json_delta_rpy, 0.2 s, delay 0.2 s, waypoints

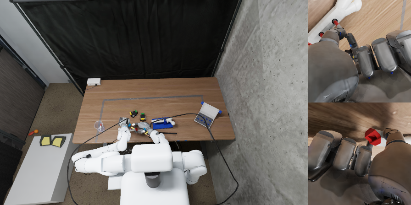R 411 162 15, -2 59 -81, -100 -2 1, 26, tips -61 -146 232, -59 -181 233, -30 -144 134, -9 -147 131, 10 -154 123. L 412 233 86, 1 31 -95, 96 27 10, 5, tips -55 161 218, -55 175 221, -30 153 127, -9 155 123, 10 161 115. Camera -190 -2 1392, 54 -2 -84, -5 -100 -1

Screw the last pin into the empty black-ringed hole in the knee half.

{"right": {"position": {"x": 0.2, "y": -0.4, "z": 0.1}, "rotation": {"roll": -0.3, "pitch": -0.2, "yaw": -0.3}, "grip": 0.00, "index": {"index_x": 0.2, "index_y": 0.5, "index_z": -0.1}}, "left": {"position": {"x": 0.2, "y": -0.2, "z": -1.1}, "rotation": {"roll": -0.4, "pitch": 0.4, "yaw": -12.2}, "grip": 0.00, "thumb": {"thumb_x": -0.4, "thumb_y": -0.6, "thumb_z": 0.3}, "index": {"index_x": 0.1, "index_y": -0.2, "index_z": -0.1}}}
